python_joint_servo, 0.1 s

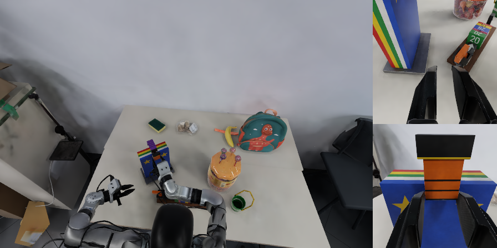R joints -84 -22 72 0 71 -2 -52, 370 120 213, 85 53 0, 53 -85 0, 30. L joints -50 106 -88 3 -91 -40 -56, 250 228 127, 52 -78 -36, -83 -56 3, 14. Camera -78 -38 1030, 64 3 -77, 8 -100 3
right.servo_j([-1.460, -0.382, 1.254, -0.002, 1.243, -0.032, -0.902])
right.gripper.move(0.030)
left.servo_j([-0.876, 1.851, -1.542, 0.051, -1.580, -0.697, -0.981])
left.gripper.move(0.014)

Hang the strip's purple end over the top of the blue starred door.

right.servo_j([-1.436, -0.364, 1.266, 0.029, 1.231, -0.050, -0.886])
right.gripper.move(0.000)
left.gripper.move(0.015)
